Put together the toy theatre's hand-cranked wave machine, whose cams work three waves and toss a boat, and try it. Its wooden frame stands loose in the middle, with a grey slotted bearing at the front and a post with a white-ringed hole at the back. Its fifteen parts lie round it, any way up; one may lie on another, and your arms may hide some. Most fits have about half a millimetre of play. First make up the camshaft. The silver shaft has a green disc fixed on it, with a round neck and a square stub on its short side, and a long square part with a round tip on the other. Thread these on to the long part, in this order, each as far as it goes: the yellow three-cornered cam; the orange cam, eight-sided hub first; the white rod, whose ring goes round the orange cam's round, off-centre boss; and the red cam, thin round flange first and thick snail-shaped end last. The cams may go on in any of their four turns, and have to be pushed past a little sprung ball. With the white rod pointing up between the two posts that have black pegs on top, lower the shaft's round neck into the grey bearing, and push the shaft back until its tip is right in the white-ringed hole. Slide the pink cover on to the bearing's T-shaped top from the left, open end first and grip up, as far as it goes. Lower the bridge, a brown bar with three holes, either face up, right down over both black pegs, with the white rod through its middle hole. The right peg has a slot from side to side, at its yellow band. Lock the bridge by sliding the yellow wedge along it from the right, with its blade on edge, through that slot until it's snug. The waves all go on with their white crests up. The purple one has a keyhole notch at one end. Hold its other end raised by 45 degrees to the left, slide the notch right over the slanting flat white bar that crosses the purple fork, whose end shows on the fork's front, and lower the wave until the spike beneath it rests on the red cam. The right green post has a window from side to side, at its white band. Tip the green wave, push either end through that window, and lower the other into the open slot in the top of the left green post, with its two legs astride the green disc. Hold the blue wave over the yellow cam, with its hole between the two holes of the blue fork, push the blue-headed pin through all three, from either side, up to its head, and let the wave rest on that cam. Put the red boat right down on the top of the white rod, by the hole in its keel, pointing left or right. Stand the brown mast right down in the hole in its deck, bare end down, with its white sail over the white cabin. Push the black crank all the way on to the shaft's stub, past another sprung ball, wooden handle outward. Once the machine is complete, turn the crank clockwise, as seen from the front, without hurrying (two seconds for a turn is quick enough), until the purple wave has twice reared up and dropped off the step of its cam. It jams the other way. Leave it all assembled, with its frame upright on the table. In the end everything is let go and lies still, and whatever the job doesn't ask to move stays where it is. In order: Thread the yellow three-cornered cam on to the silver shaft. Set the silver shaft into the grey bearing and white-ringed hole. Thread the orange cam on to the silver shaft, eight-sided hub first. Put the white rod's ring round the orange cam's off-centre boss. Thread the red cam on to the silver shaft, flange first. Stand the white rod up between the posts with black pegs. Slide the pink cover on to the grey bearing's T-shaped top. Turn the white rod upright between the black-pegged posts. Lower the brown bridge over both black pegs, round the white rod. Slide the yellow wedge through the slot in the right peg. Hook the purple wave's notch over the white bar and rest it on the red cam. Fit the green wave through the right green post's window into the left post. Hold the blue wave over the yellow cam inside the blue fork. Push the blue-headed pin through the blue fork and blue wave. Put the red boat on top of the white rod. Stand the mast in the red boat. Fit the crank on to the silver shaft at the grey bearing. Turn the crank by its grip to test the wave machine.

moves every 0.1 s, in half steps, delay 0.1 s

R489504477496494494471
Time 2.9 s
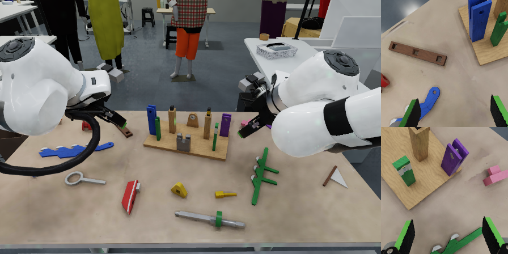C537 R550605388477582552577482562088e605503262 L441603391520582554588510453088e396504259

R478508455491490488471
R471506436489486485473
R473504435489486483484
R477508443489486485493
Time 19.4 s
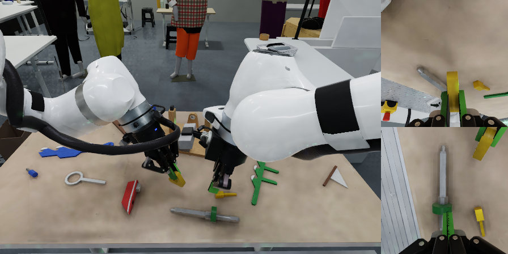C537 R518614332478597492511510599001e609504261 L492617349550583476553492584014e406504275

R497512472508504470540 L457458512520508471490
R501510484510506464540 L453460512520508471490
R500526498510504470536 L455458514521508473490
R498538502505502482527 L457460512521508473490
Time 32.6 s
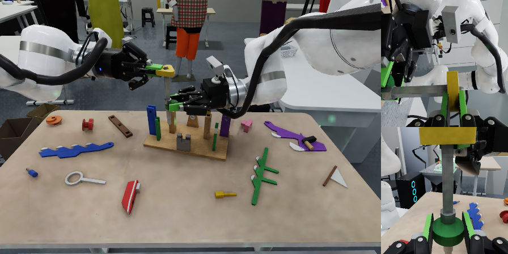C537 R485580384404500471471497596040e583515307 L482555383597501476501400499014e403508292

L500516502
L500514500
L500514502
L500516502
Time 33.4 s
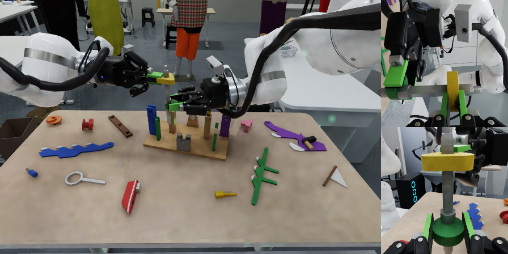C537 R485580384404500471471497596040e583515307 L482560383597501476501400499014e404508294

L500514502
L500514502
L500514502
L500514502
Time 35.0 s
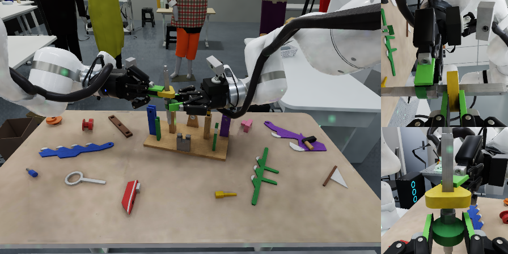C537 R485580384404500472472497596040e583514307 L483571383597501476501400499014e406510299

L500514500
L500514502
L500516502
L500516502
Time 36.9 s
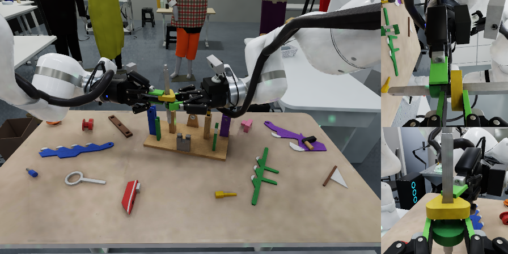C537 R485579384404500471471497596040e583514307 L482574383597500476500400499022e407511301

hold
hold
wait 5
L474500507
L447500513
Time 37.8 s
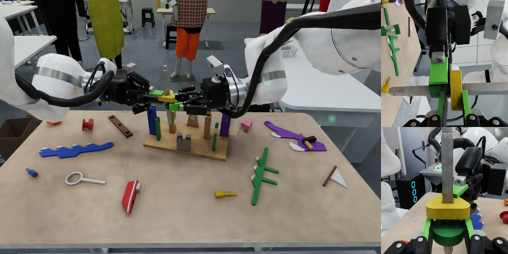C537 R485580384404500472472497596040e583514307 L482575384597500476500400499022e406511301

L427506520504496508500
L431512520509492514500
L443512517511490517500
L441516517509490516540
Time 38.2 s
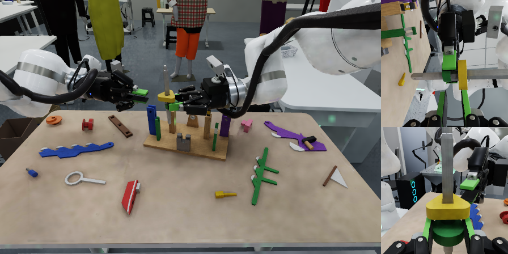C537 R485580384404500472472497596040e583514307 L468577388598508480507400495022e403511301

L437526519511490519540
L441526519511490519540
L443522519511488519540
L441524519511488519535
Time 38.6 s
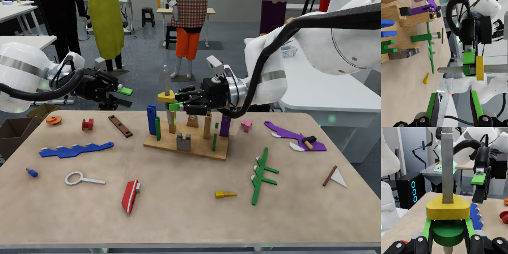C537 R485580384404500472472497596040e583514307 L455582393597522488521403488048e400510298

L439524519511490519526
L441524519511490521517
L441526521511490521508
L441522519511490519500
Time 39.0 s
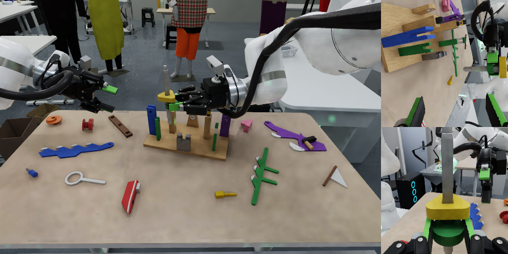C537 R485580384404500472472497596040e583514307 L443588397593537498536408482079e398509295

L439524519511490519500
L439526521511490521500
L443524519511492521500
L441524519511492521500
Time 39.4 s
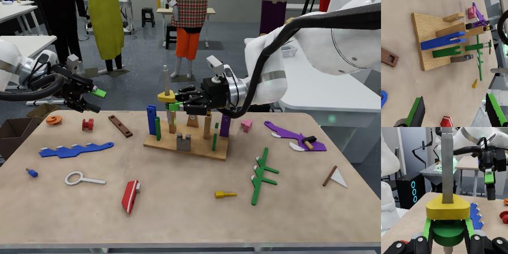C537 R485580384404500472472497596040e583514307 L428594403585551509552418477079e396508293

L439524521511492521500
L441522519509492520500
L441524519509492520500
L439524521511490521500
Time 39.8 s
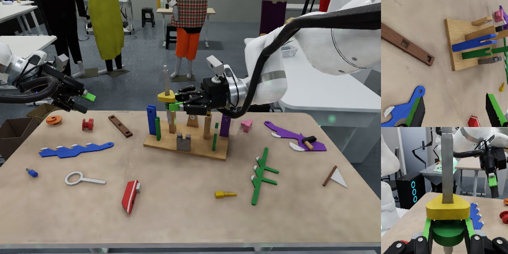C537 R485580384404500472472497596040e583514307 L415599408576563517565429475079e395508292

L441524519511490521500
L441524517509492520500
L441524519509492520500
L439524521509492520500
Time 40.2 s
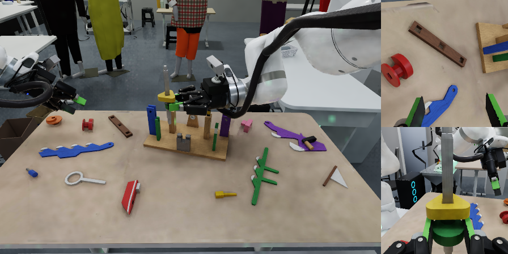C537 R485580384404500472472497596040e583514307 L404604412565571526576440474079e395508292

L439526521509494520500
L439526523509494522500
L439524523509492522500
L441526523507492522500
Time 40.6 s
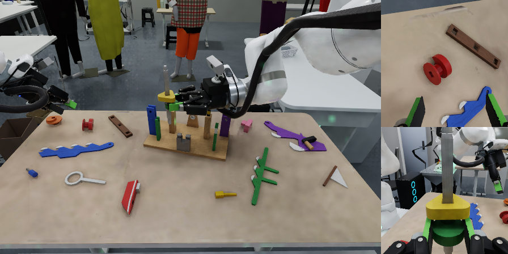C537 R485580384404500472472497596040e583514307 L390609416552579533585455474079e395508294

L439526521507492522500
L439526521507492520500
L439524523509494520500
L437524523509494522500
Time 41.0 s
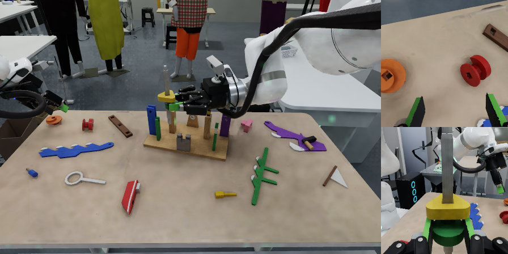C537 R485580384404500472472497596040e583514307 L377614421537584540593470477079e396509297

L439526523507492522500
L443524521507492522500
L447520521505494520500
L455516518505494516500
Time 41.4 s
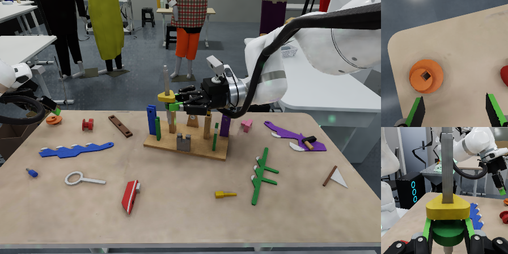C537 R485580384404500472472497596040e583514307 L365620425521586546597487480079e397511302

L465512514503496512500
L478508509504498508500
L490512509
L493514512502498502500
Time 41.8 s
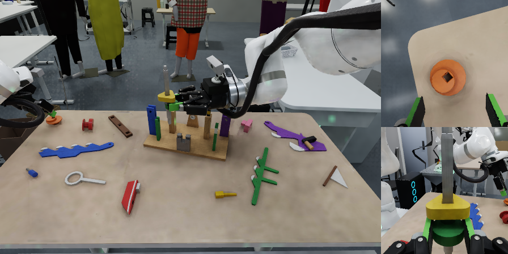C537 R485580384404500472472497596040e583514307 L358623428513587548598496482079e398513306

L493516512
L495510512502498504500
L495508510
L496510508
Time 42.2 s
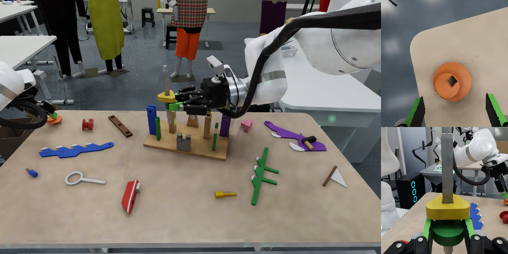C537 R485580384404500472472497596040e583514307 L357626430510587548598498482079e398515309

L496512508502498502500
L496508508
L500502506
hold
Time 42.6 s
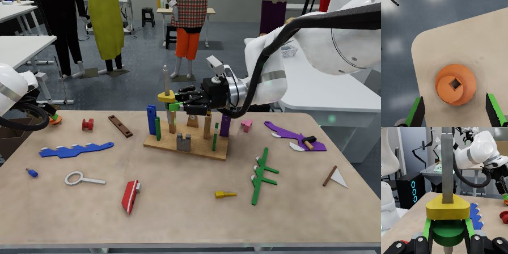C537 R485580384404500472472497596040e583514307 L357628431509587549598500483079e399516311

hold
hold
hold
L494502496504504496500
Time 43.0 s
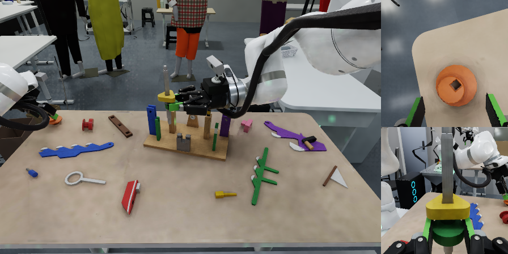C537 R485580384404500472472497596040e583514307 L356628431509587549599500483079e398517311

L488506493508508494500
L486508491508510494500
L494504496512516493500
L502500500519524489500
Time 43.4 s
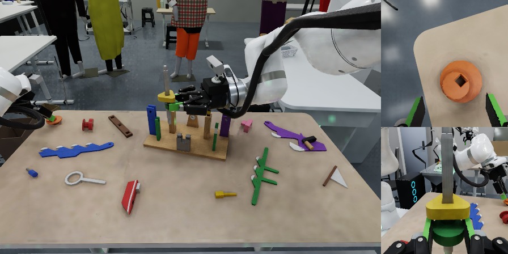C537 R485580384404500472472497596040e583514307 L355629430516583553597497475079e395517311

L496498500523526485500
L492500498523526487500
L498502502525526487500
L498504502525524487500
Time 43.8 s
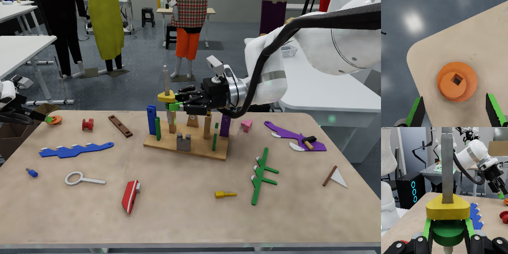C537 R485580384404500472472497596040e583514307 L354629430535571561589494455079e389518312

L496502500527524489500
L496500500527522489500
L498502500527522489500
L494504500527522489500
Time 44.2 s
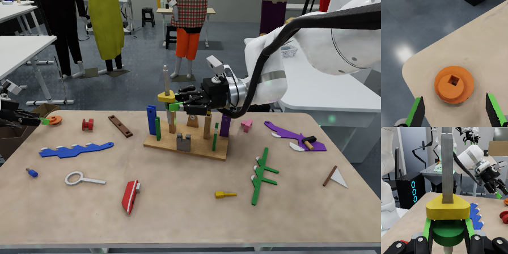C537 R485580384404500472472497596040e583514307 L354629429549558565581497442079e384520314

L496502502516512493500
hold
L506498504
L504498502
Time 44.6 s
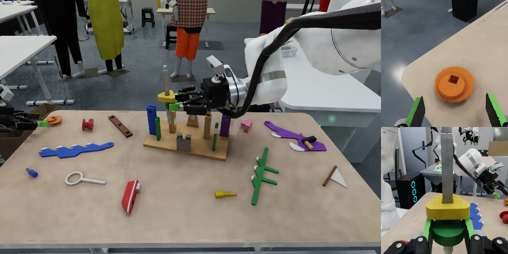C537 R485580384404500472472497596040e583514307 L353630430556549566576500435079e380523316

L498500496
hold
hold
hold
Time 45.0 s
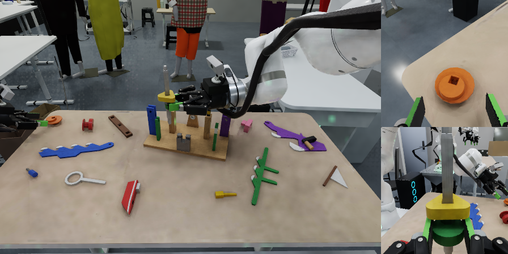C537 R485580384404500472472497596040e583514307 L353629429556549567577500436079e381522316

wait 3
L508492504492496504500
L514484509486492507500
L516482509477484513500
L508492502471478513500
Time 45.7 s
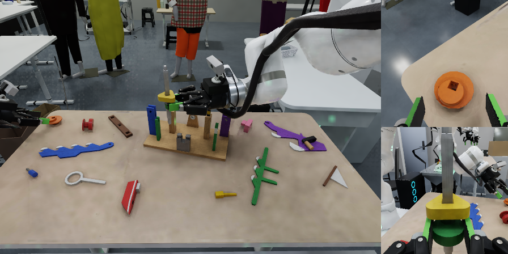C537 R485580384404500472472497596040e583514307 L355627431551556565579498439079e383521314

L502500498469476514500
L502498502471478515500
L504498502471476517500
L504500500471476517500
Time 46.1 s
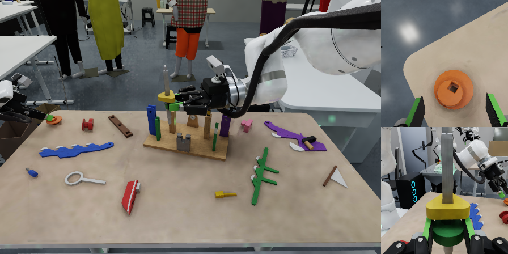C537 R485580384404500472472497596040e583514307 L356627431534573559589496454079e390517311

L504500500473476517500
L502502500473474517500
L500502500483484511500
L500502500494496504500
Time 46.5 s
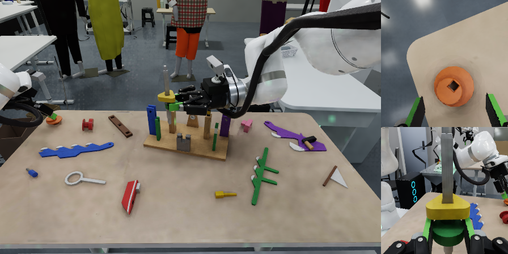C537 R485580384404500472472497596040e583514307 L357626431516586549595499470079e395516311

L492504498
L494502500
L502500504
L502500504
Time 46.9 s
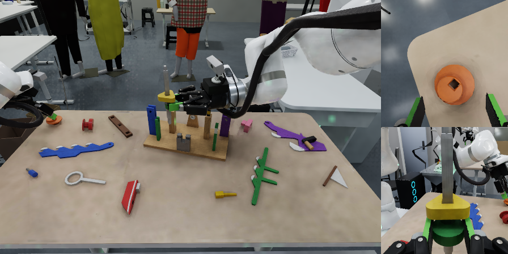C537 R485580384404500472472497596040e583514307 L357627431515587547596499471079e396516311

hold
hold
hold
hold
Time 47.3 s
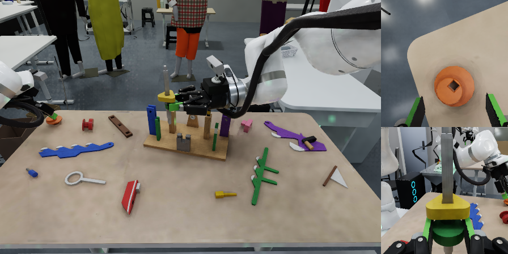C537 R485580384404500472472497596040e583514307 L357627431515587547596499471079e396517311

hold
L504516508
L505530514502502502500
L505532516
L503522514
L501512510
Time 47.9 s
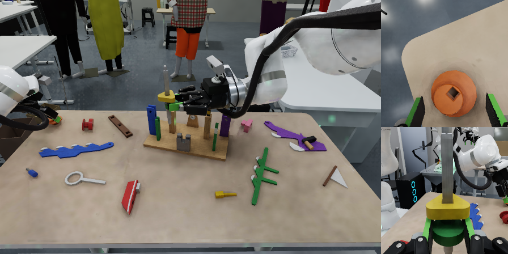C537 R485580384404500472472497596040e583514307 L358632434515587548596500470079e397519315

L501512510
L503516510
L503512510
L502510506
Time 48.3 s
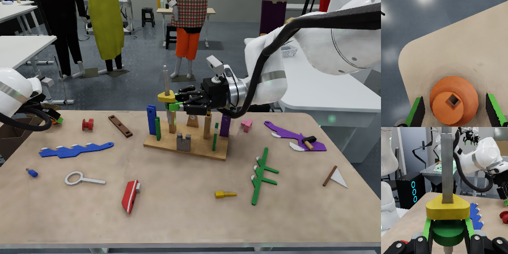C537 R485580384404500472472497596040e583514307 L358635436515587548595500470079e397521317

L500508506
L502508506
L502506504
hold
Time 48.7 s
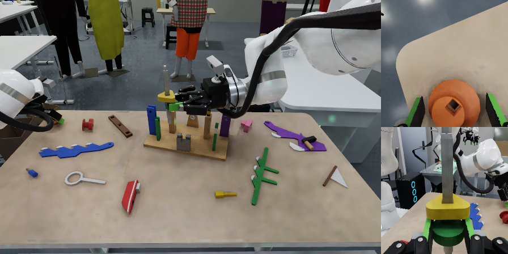C537 R485580384404500472472497596040e583514307 L358637436515587548595500470079e397522319

L500498502500502500460
L500498500500502500460
L500500500500500500460
L500500500500500500460
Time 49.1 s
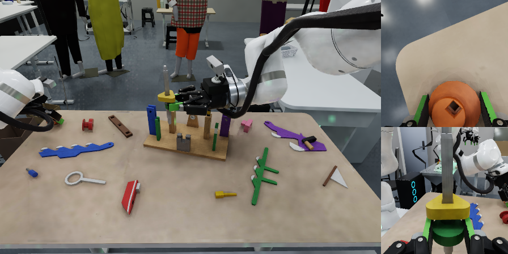C537 R485580384404500472472497596040e583514307 L358637437515586548595500470063e397522319

L500500500500500500460
L500502498500500500460
L500500498500500500460
hold
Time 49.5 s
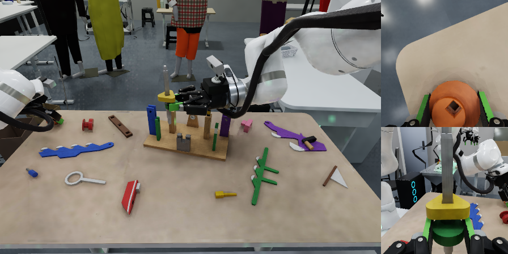C537 R485580384404500472472497596040e583514307 L358637437515586548595500470061e397521317

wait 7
L500470500
L502440500
L533416486496514504490
L564418471492530508490
L584430464490534507490
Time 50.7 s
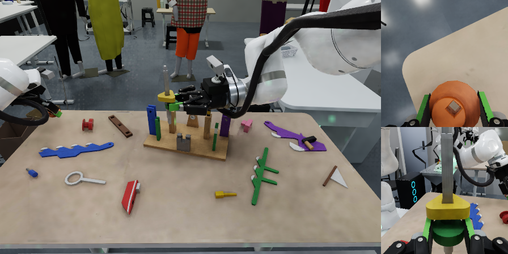C537 R485580384404500472472497596040e583514307 L363625435517587546593502462061e397517312

L584434464492532508490
L582440460492532506490
L586438460492534506490
L584436462492534506490
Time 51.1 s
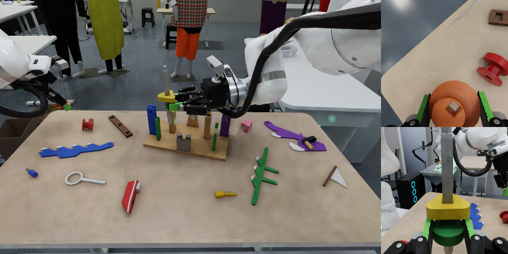C537 R485580384404500472472497596040e583514307 L381611428523591535579504439061e398510299

L584436464494534506490
L586436464494534504490
L584438464494534502490
L582436466494534502490
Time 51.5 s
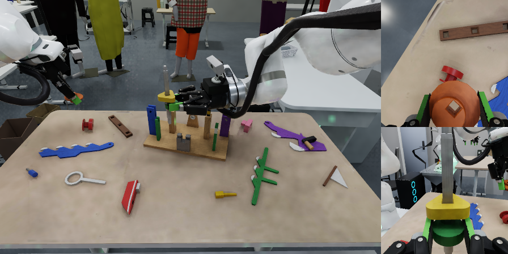C537 R485580384404500472472497596040e583514307 L400598420528593525561503421061e397507290

L584436466496536500490
L586436466496536500490
L584436464496536498490
L584436464496534498490
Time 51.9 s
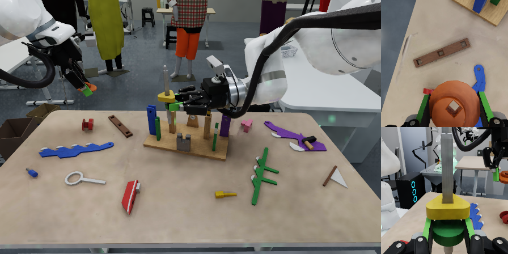C537 R485580384404500472472497596040e583514307 L418585412533593514537501407061e398505285

L586434466496534498490
L586436466498536496490
L586436466496536496490
L584436466496534494490
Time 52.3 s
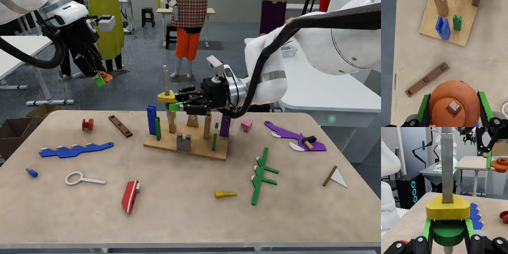C537 R485580384404500472472497596040e583514307 L436572405537593503511499401061e399505283

L586434468498534494490
L588436468498536492490
L588436468499536490490
L588436470499534490490
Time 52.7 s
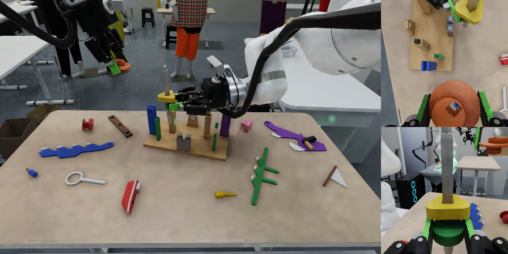C537 R485580384404500472472497596040e583514307 L454559397541591492484499401061e402506285

L588436468499534490490
L588436466499534490490
L586434468499534488490
L553468483498520492490
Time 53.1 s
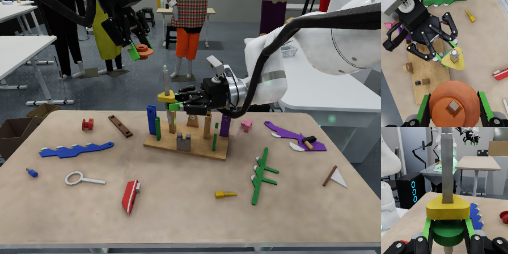C537 R485580384404500472472497596040e583514307 L473546389544588482459501409061e407507290

L520498495498508496490
L504516500
L508510496
L510508495500502498490
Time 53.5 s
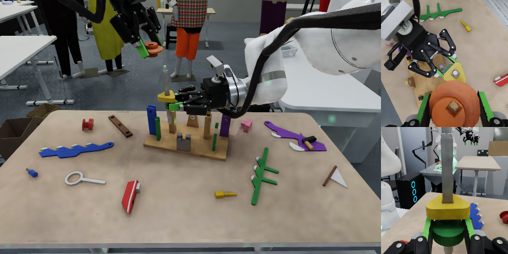C537 R485580384404500472472497596040e583514307 L478546388545587478453502412061e409508293

L508510496
L508508498
L506502498
L504498498
